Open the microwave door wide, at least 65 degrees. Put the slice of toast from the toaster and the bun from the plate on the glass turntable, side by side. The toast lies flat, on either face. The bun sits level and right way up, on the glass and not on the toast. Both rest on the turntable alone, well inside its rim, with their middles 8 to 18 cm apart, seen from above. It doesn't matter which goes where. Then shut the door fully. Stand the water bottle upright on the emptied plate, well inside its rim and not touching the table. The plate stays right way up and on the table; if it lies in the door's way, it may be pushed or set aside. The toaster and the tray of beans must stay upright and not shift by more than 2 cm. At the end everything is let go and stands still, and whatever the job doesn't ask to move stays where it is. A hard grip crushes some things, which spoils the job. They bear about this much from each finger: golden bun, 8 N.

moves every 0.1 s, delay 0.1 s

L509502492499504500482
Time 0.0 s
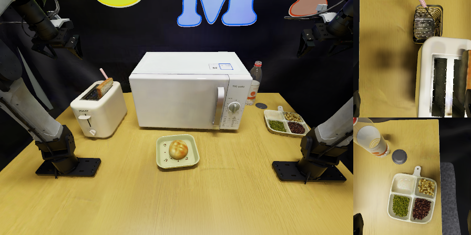C538 R618545398503588547600498496098 L396547409503589545600499495098

L517504485499508501482
L534509469498516501490
L546509455498522502500
L554509446497527502500
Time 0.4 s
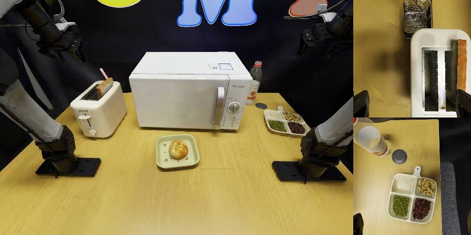C538 R618545398503588547600498496098 L403549405507590542599499485081

L555511442496528502500
L554516443495527503500
L552520444493526503500
L550525448494524504500
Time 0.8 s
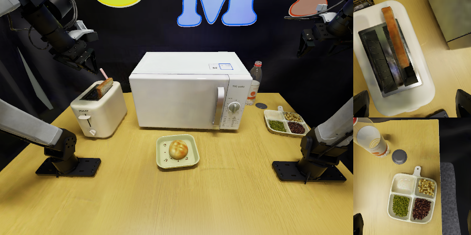C538 R618545398503588547600498496098 L421552389519591537589500454081

L547529452494522504500
L545537457495520505500
L545539464497519504500
L546545471499519503500
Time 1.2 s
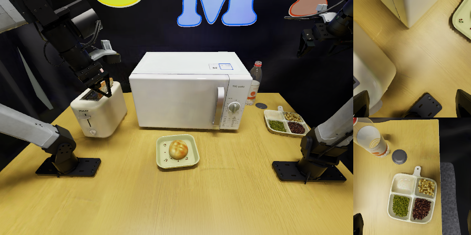C538 R618545398503588547600498496098 L439562370524595521567499426081

L547549476499519503500
L547555481499519503500
L548557484500520502500
L547557485500521500500
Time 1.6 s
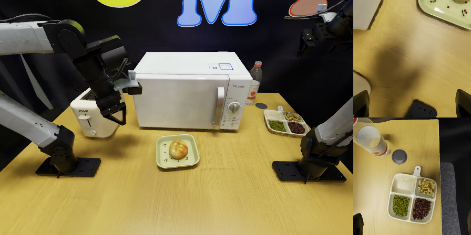C538 R618545398503588547600498496098 L454582358519598509543500410081

L547556485499522499500
L544547486499521498500
L540541487499519498500
L531528490499515497500
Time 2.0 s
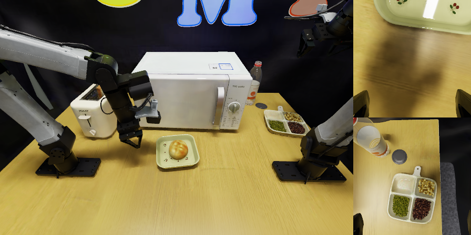C538 R618545398503588547600498496098 L463600353514599505525501403081

L523520492499512497500
L514510495499508497500
L507504496499505498500
L502502496499503499500
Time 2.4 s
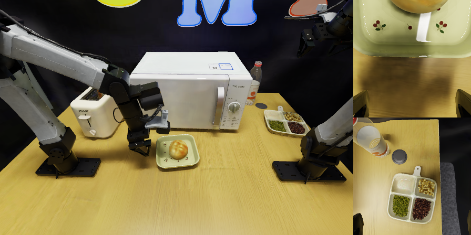C538 R618545398503588547600498496098 L472607351517599503513500401081

L499502496
L498502496
L498502496
L498501497
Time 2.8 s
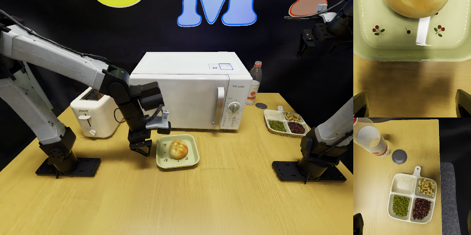C538 R618545398503588547600498496098 L472608351518598502512500401081

L498501497
L498501498
L498501499
hold
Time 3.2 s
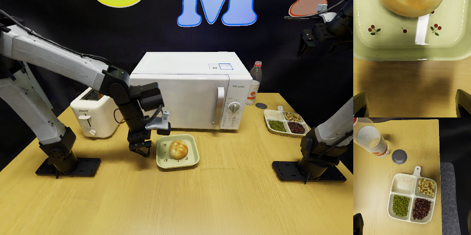C538 R618545398503588547600498496098 L472608350518598501511500401081

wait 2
L499508500
L499515500
L502523501
L507526502
